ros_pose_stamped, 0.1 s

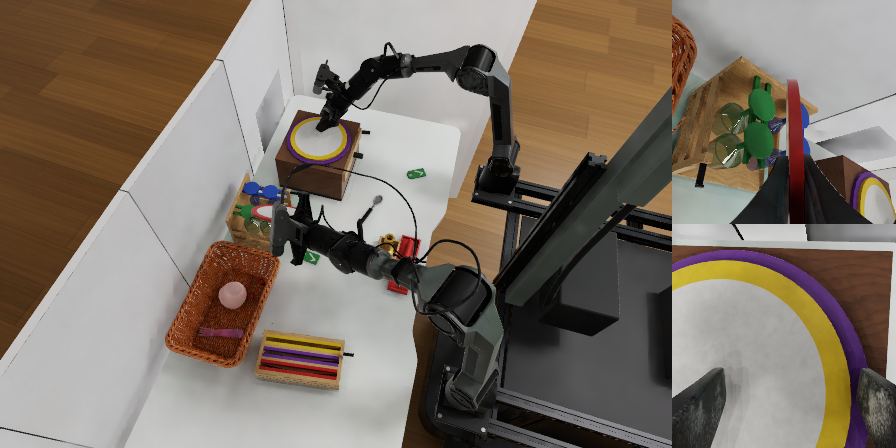R 515 -305 159, 55 22 -81, 14 -98 -17, 68. L 486 90 237, 80 -39 -45, 8 -67 74, 6. Camera 206 568 1107, 15 -50 -85, -96 -29 0
right_pose: {position: {x: 0.5150, y: -0.3053, z: 0.1592}, orientation: {x: -0.950, y: -0.040, z: -0.292, w: 0.104}}
right_gripper: {position: 0.0675}
left_pose: {position: {x: 0.4858, y: 0.0902, z: 0.2366}, orientation: {x: 0.822, y: 0.216, z: 0.399, w: 0.344}}
left_gripper: {position: 0.0058}

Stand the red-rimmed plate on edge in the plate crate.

right_pose: {position: {x: 0.5143, y: -0.3064, z: 0.1562}, orientation: {x: -0.950, y: -0.037, z: -0.294, w: 0.100}}
right_gripper: {position: 0.0673}
left_pose: {position: {x: 0.4752, y: 0.1325, z: 0.2405}, orientation: {x: 0.848, y: 0.201, z: 0.402, w: 0.281}}
left_gripper: {position: 0.0005}
